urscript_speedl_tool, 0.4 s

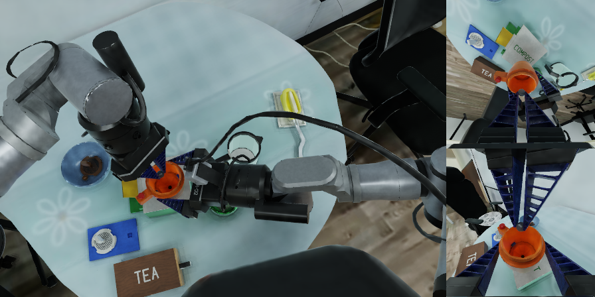R -129 679 203, -95 28 14, 15 0 99, 86. L -133 625 204, 14 98 -11, 60 0 80, 15. Camera 867, 0 92 38, 100 0 0

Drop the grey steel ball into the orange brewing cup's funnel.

speedl(in_tool([0.000, 0.000, 0.000, 0.00, 0.00, 0.00]), a=5) # right
rq_move(78) # right
speedl(in_tool([0.004, 0.004, 0.067, -0.01, 0.00, 0.00]), a=5) # left
rq_move(255) # left
